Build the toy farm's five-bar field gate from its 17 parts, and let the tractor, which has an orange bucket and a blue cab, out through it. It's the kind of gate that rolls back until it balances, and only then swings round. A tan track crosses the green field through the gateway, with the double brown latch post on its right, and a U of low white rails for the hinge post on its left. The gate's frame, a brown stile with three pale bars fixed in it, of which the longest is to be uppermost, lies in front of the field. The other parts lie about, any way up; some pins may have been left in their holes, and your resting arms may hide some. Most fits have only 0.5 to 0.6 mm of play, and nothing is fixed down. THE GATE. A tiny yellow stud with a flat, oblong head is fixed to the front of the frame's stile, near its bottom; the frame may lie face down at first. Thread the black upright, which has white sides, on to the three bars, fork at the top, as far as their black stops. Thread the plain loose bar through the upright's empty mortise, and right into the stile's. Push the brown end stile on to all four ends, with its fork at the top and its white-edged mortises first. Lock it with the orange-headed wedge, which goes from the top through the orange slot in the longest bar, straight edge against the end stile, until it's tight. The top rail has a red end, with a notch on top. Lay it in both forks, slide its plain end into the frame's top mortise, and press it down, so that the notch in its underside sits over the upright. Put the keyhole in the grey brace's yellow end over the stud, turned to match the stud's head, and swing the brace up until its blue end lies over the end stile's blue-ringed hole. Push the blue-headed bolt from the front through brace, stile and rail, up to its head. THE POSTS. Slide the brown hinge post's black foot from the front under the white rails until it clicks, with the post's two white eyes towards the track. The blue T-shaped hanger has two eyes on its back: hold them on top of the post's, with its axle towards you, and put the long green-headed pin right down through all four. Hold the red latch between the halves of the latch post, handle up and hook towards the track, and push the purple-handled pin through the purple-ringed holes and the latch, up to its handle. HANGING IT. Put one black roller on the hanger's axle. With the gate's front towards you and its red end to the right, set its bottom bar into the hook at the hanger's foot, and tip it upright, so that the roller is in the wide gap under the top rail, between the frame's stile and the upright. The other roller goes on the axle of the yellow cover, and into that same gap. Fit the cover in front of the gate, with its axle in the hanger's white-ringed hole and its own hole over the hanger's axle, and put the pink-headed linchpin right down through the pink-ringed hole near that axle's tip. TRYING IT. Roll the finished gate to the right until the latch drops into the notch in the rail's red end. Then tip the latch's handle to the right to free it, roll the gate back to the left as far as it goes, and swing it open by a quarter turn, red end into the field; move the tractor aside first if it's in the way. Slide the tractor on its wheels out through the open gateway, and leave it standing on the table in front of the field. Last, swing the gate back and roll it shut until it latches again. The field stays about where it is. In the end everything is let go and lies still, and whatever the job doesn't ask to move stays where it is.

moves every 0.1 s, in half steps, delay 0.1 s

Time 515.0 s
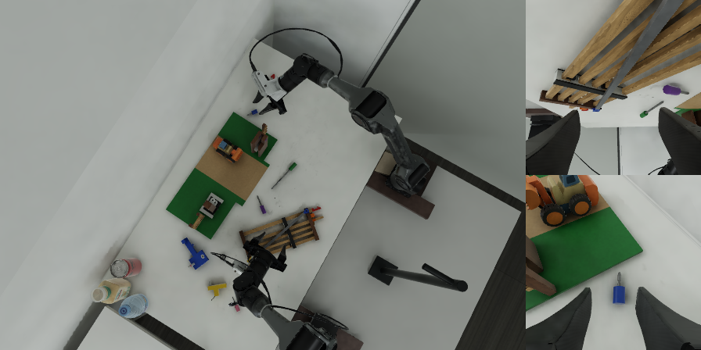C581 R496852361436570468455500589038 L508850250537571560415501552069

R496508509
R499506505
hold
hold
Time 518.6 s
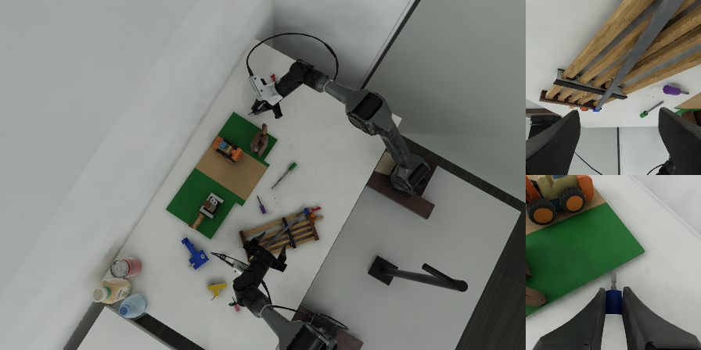C581 R495855359436571470458499591013 L508850250537571560415501552069

R583466456480514489490
R577476453476518486490
R551490468481514491490
R547494465477516488490
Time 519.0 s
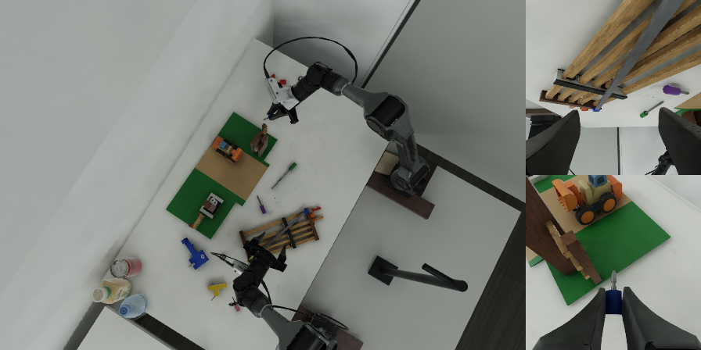C581 R508847351438572469464509593013 L508850250537571560415501552069

R551496456473518486490
R552496453471518482490
R554498445467520480490
R557500439465522476490
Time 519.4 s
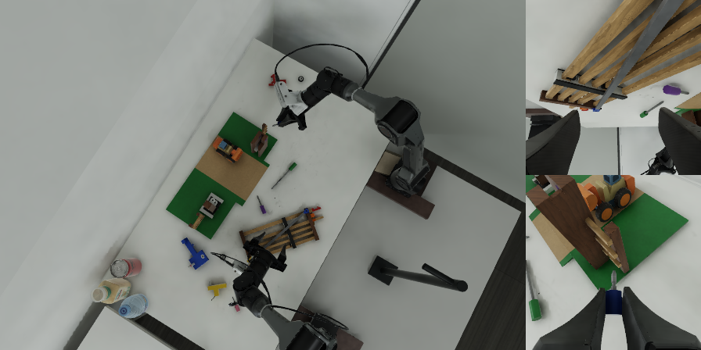C581 R515844344439572467474520594013 L508850250537571560415501552069

R545508450472516480490
R542508450469516479490
R544510444466518474490
R550510436461522469490
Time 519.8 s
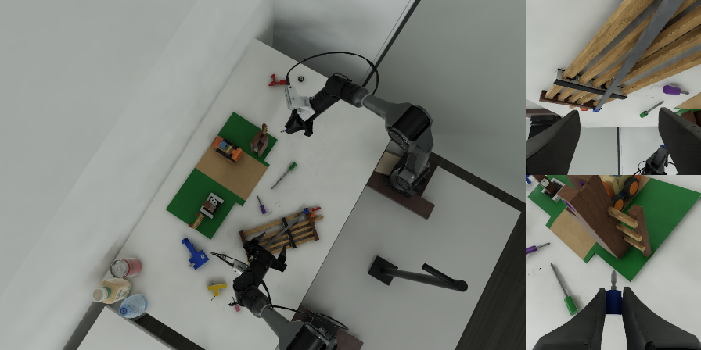C581 R522841337441573466488534593013 L508850250537571560415501552069

R551512433457524467490
R548512432459524466490
R546514436458524464490
R545516439460524463490
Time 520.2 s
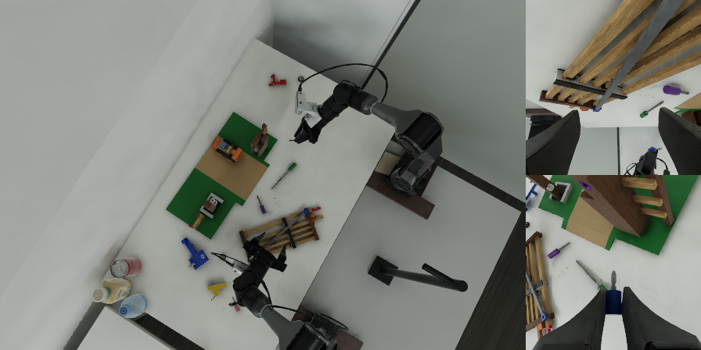C581 R528838328445574462509551586013 L508850250537571560415501552069

R545518439460524463490
R543518440460526463490
R542518441459526462490
R541520443461524461490
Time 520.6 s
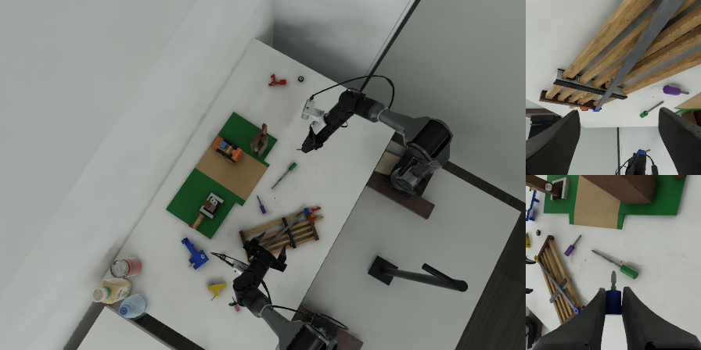C581 R534837320449575458531562572013 L508850250537571560415501552069

R541520443462524460490
R540522446463524457490
R539522447463524457490
R539522447463526457490
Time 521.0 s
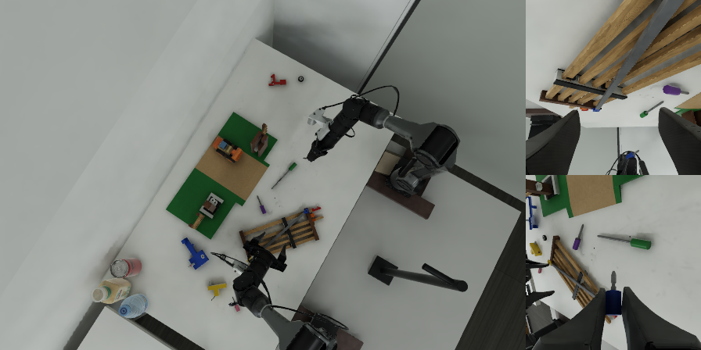C581 R538835313454576454552566555013 L508850250537571560415501552069

R537522448465526456490
R537524448465524456490
R536524451465524453490
R534524452465524453490
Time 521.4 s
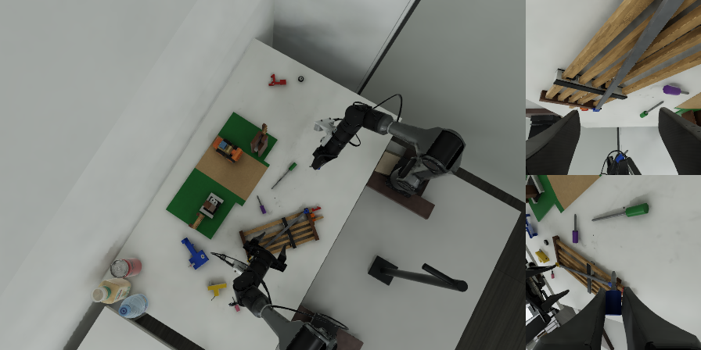C581 R542834306459576450571562534013 L508850250537571560415501552069

R532524451467524452490
R529526451467524452490
R527526452468524449490
R523526449468524449490
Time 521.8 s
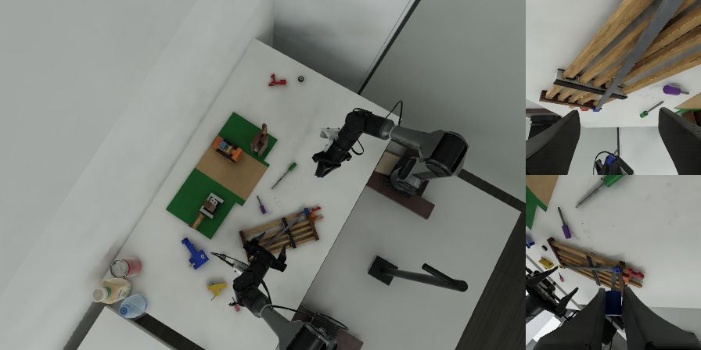C581 R545834299464575445585550513013 L508850250537571560415501552069

R518524448469522447490
R510526443469520447490
R501526439469520447490
R484532433471518447490
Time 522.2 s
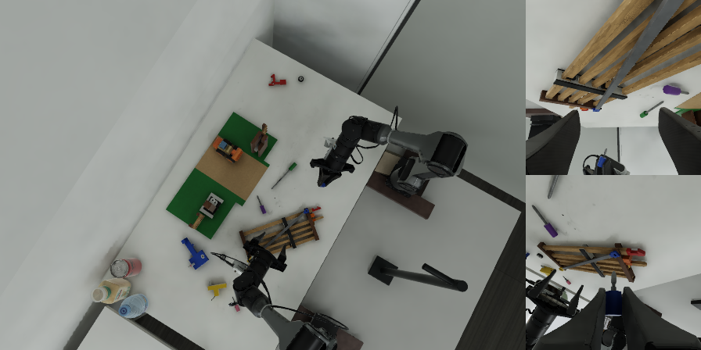C581 R545834291471575440595532494013 L508850250537571560415501552069

R469538428472516449490
R471536443477512458490
R470544453482506466490
R473548458487502473490
